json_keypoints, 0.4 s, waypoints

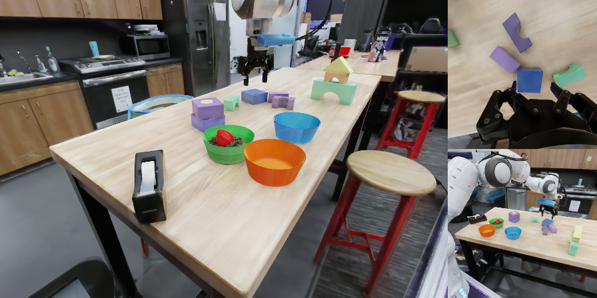R 703 -241 70, 1 -1 -100, 17 98 -1, 89. Camera 153 425 266, 65 -58 -49, -68 -74 -1
{"arm": {"points": [702.7, -239.8, 189.8, 693.8, -294.1, 70.1, 712.7, -187.0, 69.5]}}

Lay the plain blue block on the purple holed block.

{"arm": {"points": [712.8, -250.7, 182.1, 704.1, -303.8, 61.8, 721.2, -196.5, 62.3]}}
